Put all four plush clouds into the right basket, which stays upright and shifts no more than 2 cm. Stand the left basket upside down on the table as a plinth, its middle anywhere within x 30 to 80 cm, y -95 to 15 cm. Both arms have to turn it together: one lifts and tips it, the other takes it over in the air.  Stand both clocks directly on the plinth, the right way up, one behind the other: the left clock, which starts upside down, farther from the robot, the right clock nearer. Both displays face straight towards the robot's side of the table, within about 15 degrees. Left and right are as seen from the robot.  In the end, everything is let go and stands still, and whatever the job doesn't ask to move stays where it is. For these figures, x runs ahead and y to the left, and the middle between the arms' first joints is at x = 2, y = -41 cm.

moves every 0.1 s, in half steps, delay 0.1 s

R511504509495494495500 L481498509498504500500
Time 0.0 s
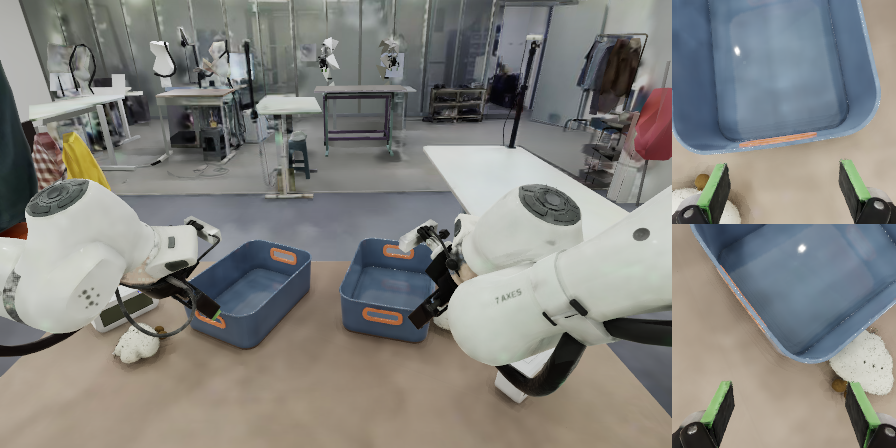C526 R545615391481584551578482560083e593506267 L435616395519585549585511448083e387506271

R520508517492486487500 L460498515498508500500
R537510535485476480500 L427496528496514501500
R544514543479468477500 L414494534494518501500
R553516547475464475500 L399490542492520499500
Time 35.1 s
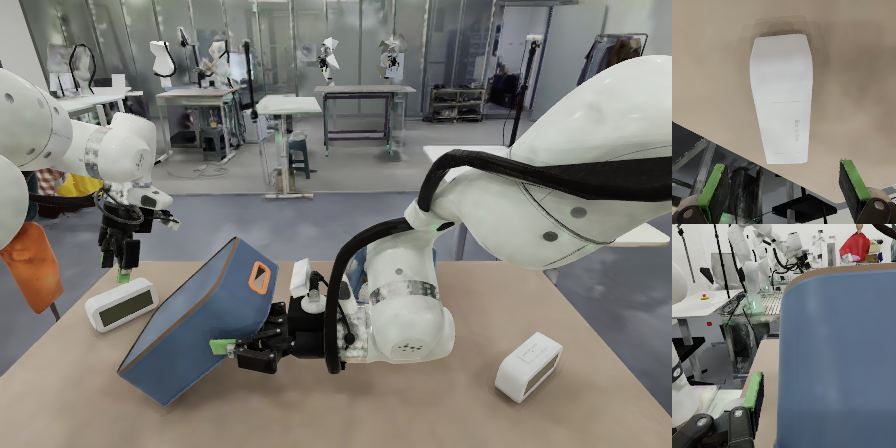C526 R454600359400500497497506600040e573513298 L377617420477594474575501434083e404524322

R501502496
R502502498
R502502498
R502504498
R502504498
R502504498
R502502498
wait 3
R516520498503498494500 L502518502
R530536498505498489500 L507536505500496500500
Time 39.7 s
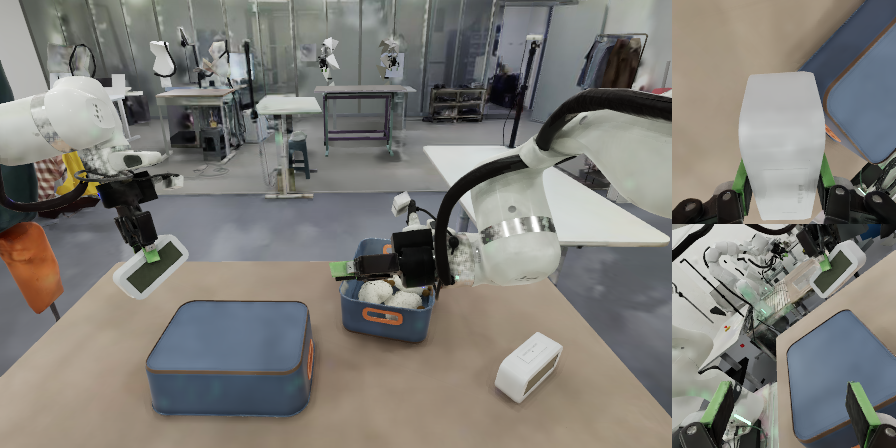C526 R496582380400508501506564576083e588507285 L407599411530593480570464439047e394514307

R491432540474502514500 L587464468506496455490
R494452529481502509500 L586462466506494455490
R498478514491500505500 L587462468504494455490
R501494504 L587462468506496455490
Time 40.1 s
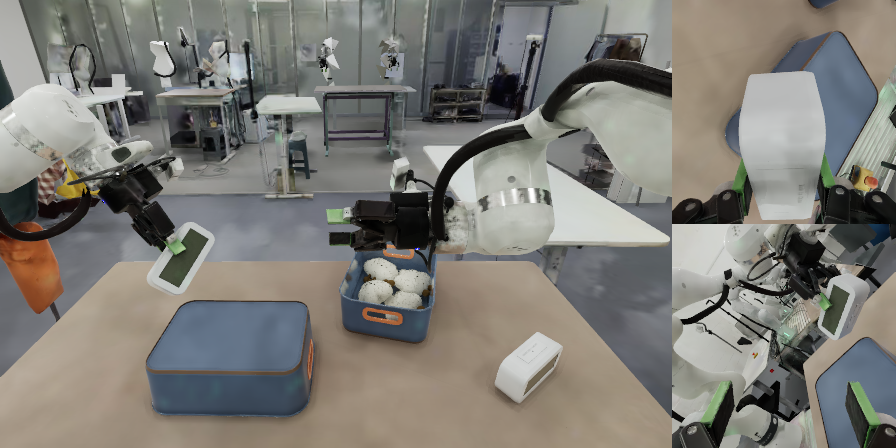C526 R494568388400500502501577564083e588507286 L426591404560579486557445439047e390510298

R502504500 L587462468506496455490
L587462468504496455490
L588462466504496453490
L587460468506496453490
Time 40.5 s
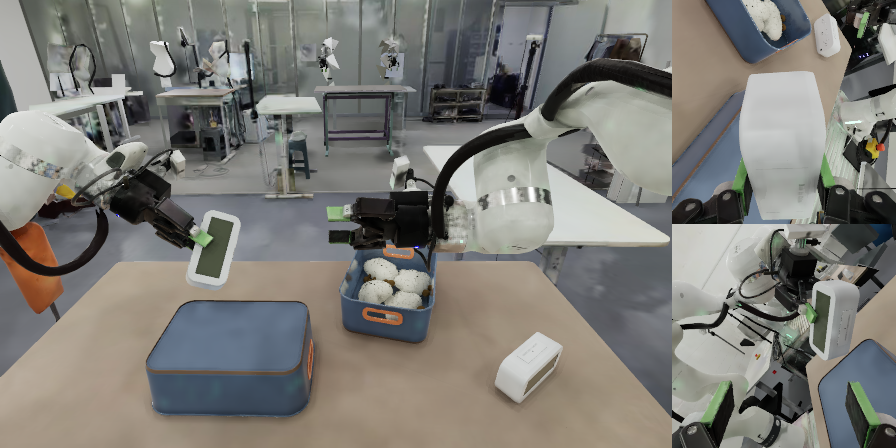C526 R494568388400499502500577563083e588508287 L445583398583554490538430439047e387508291

L587460468506494455490
L587458468504494455490
L585458469504496455490
L581460469506496455490
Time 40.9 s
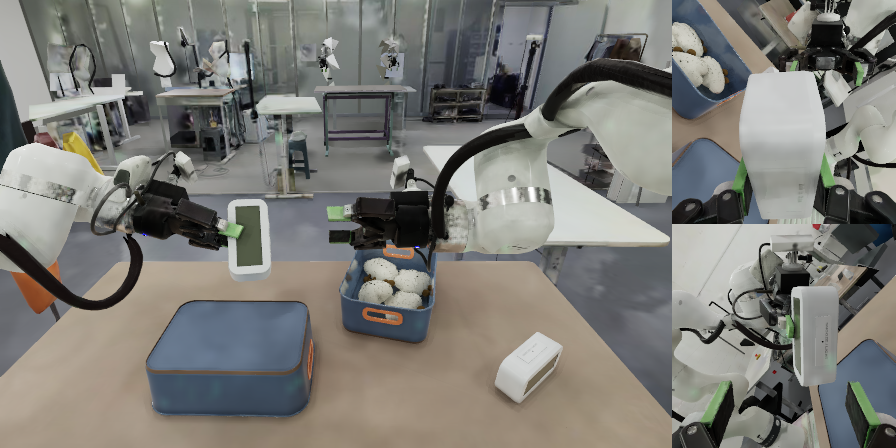C526 R494567388400499502500577563083e588508287 L463575391597523495515423438047e387507287

L564468477505496465490
L548474482503498473490
L521482493502500488490
L506492499
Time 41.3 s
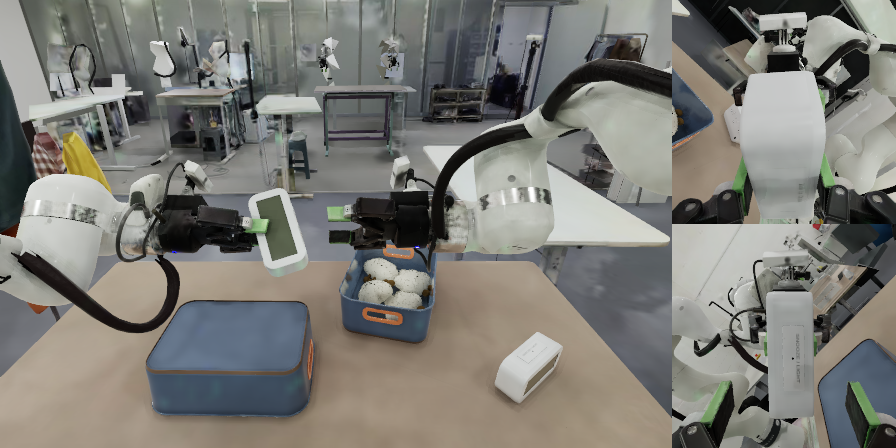C526 R494568388400499501500577563083e588508287 L475570387600501498500423436047e388507287

L500496500
L502494498
L502494498
L502494498
L502494498
L500496498
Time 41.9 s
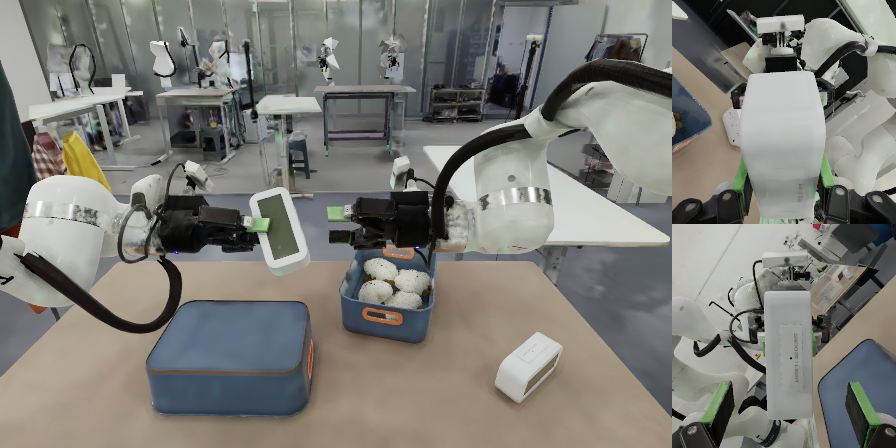C526 R494568388400499501500577563083e588508287 L475570387600501498499423436047e388507287

hold
hold
hold
hold
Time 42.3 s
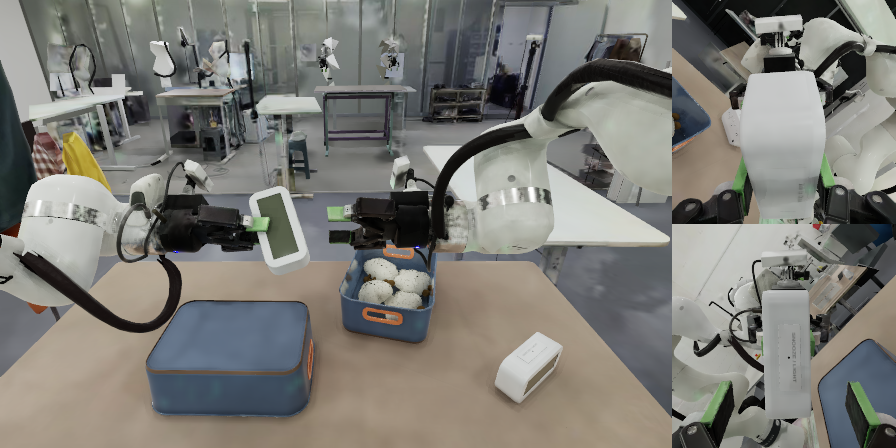C526 R494568388400499501500577563083e588508287 L475569386600500498499423436047e388507287

R480500501
R460500499
R434500501
R428500504
R440498504
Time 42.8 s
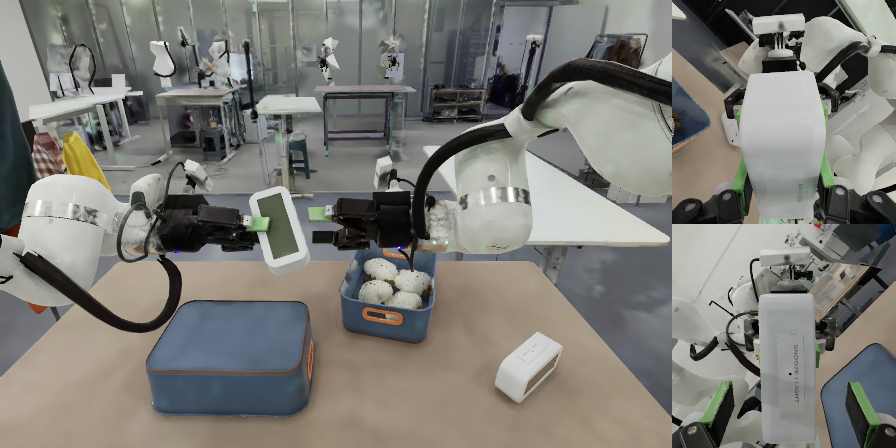C526 R485567387400499501500577563083e586508289 L475569386600500498499423436047e388507287

R454500504
R478500503500502500460
R492500503500502500460
R500498502500502500460
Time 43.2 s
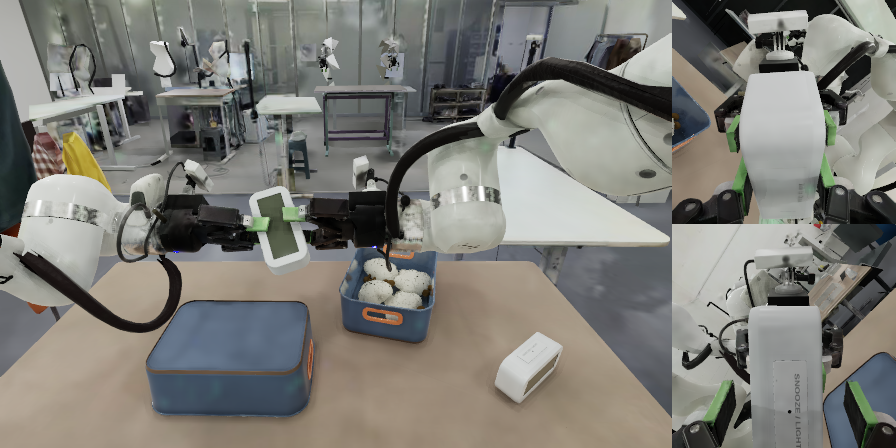C526 R477567388400499501500577563076e584509291 L475569386600500498499423436047e388507287

R500498500500502500460
R500498500500500500460
R500498498500500500460
R500502500500502500460
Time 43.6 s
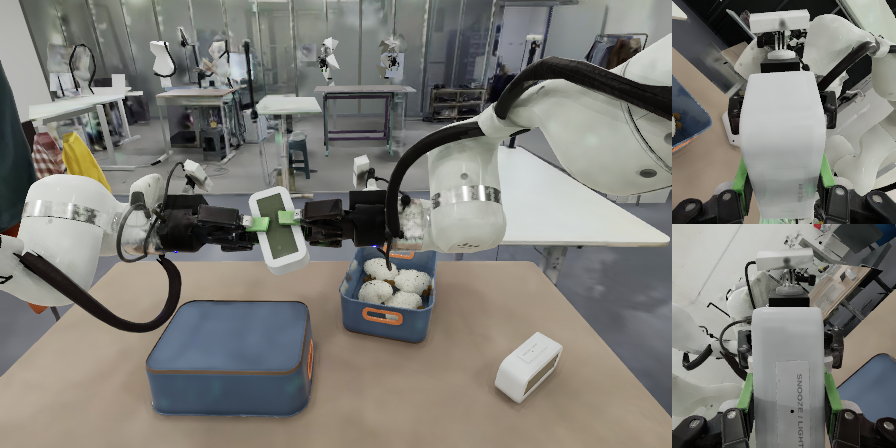C526 R477567388400499501500577563047e584509291 L475569387600501498499423436047e388507287

R500502500500502500460
R500502500500502500460
hold
hold
hold
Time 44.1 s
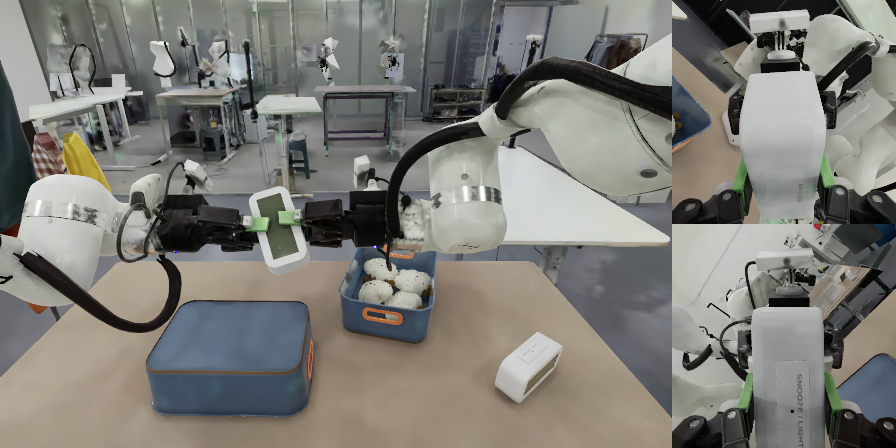C526 R477567388400499502500577563047e584509291 L475569387600501498499423436047e388507287

hold
hold
hold
L502498500500500500528
L502498500500500500528
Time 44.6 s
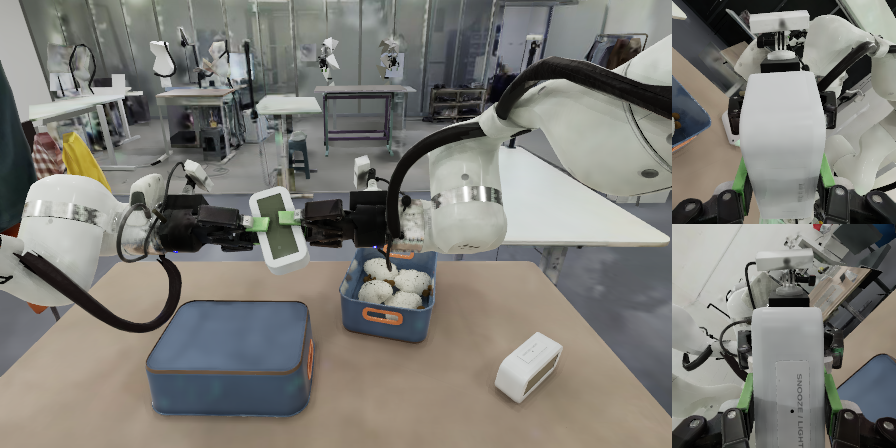C526 R477567388400499502500577563047e584509290 L475569387600501498499423436047e388507287

L502498500500500500528
L499502504500500500521
L495504507500498500514
R500496498 L497506504500498502506
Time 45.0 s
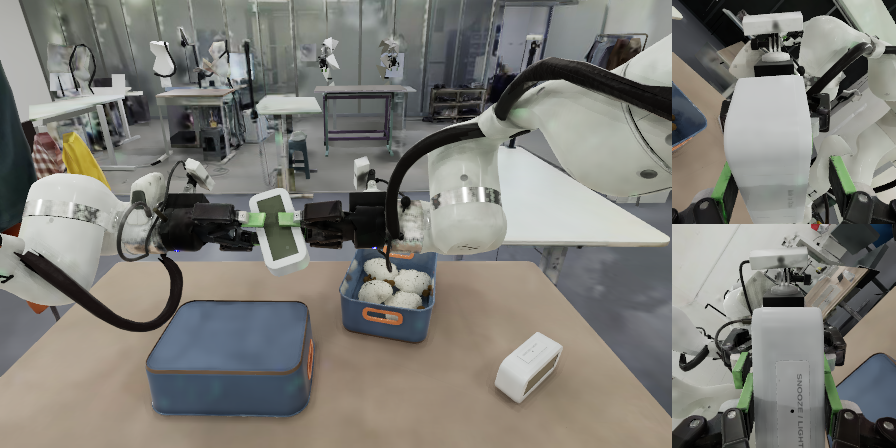C526 R477568388400499502501577563047e584509291 L476568386600500497498424436072e388507286

R500496498 L476506505
L454506504
R490506501508498487490 L416506503499500504500
R480514501517498476490 L395506502499500506500
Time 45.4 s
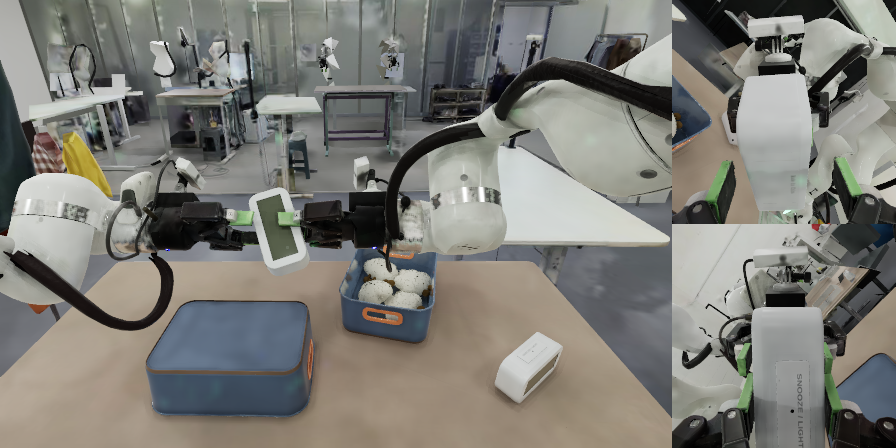C526 R477568388400500502502576564047e583509290 L469568387600500498499423436075e386507286

R468522502523496463490 L381504502500500516500
R466528501527494458490 L379500500501500524500
R469532506528492454490 L377496500502500528500
R467532506526492456490 L377500500499500526500
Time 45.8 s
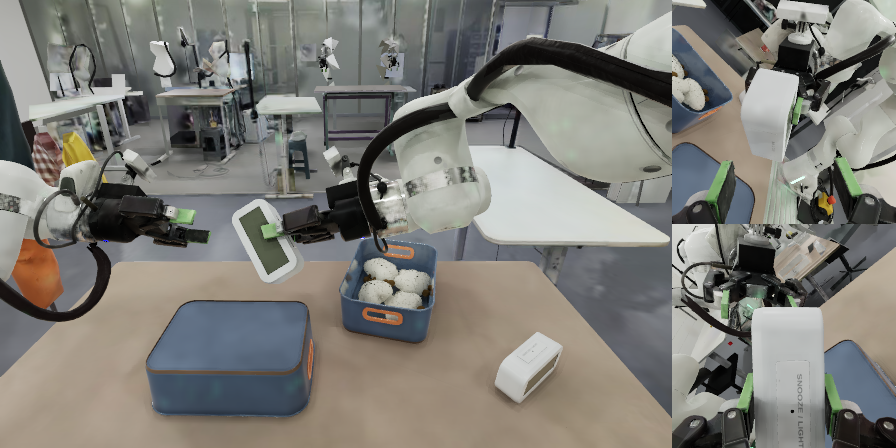C526 R471573388404527501518560578047e582509290 L445568387599512498508424435075e381507281

R467534506524488456490 L377506500499500526500
R467534506524486456490 L377502502499500526500
R467532510524484454490 L377500502500500528500
R467530508522482455490 L377500502500502528500
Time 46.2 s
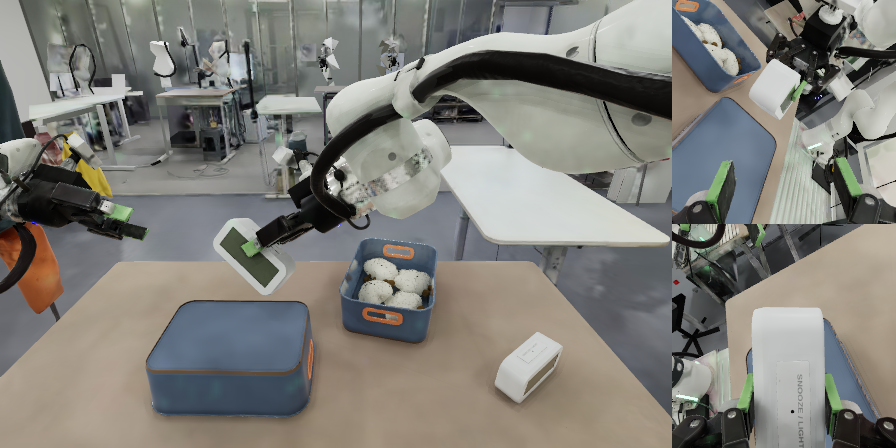C526 R464580389417556500525536590047e577510292 L419567387595531498522427435075e378507279

R467530506520480455490 L385502503499502526500
R471530510520480455490 L392504504499500522500
R471532510516478455490 L420504503500500516500
R471532508515478458490 L440504502500500512500
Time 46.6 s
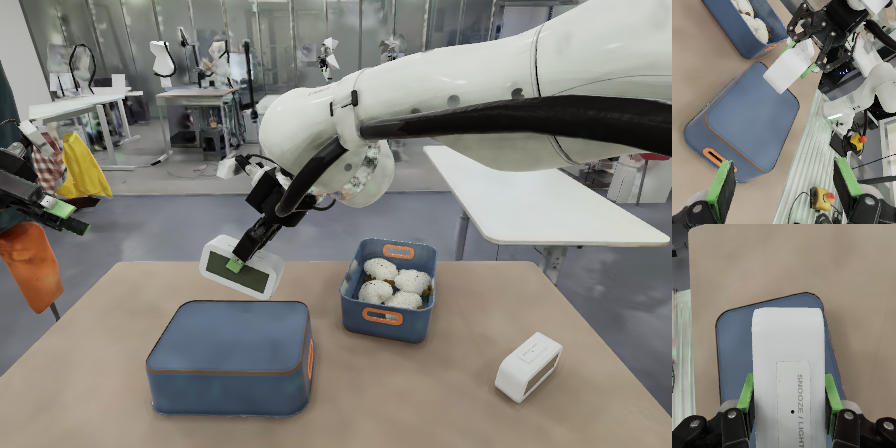C526 R457587389440580500517513598047e570514299 L396566387589546498534432435075e377507281

R473540512511478460490 L472506504499500508500
R475546509511478462490 L488504504
R485560510505488477490 L498504502
R493568509503496492490 L496506503
